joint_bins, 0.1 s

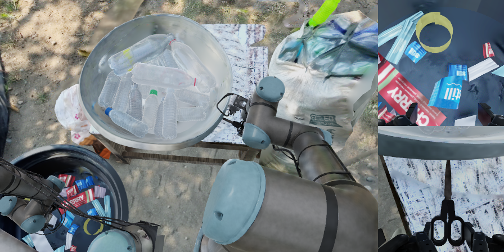R joints 77 -79 128 -140 -85 99, 464 -152 549, 3 8 -100, 93 -36 0, 52. L joints 156 -15 102 -165 -91 -6, 79 692 131, -7 -20 -98, -95 31 0, 87. Camera 71 -15 1498, 37 7 -93, 10 -99 -4

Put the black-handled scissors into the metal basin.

126 120 132 132 128 123 34 128 116 134 134 128 128 255
